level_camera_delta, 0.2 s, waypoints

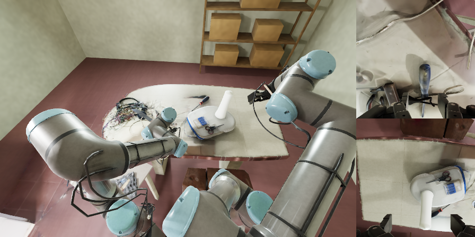R 347 498 515, -1 88 48, -100 1 -3, 88. L -159 843 615, -32 89 32, -71 -1 -70, 48. Camera 940, -2 76 65, 100 3 0

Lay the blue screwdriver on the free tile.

L496501486501499501499
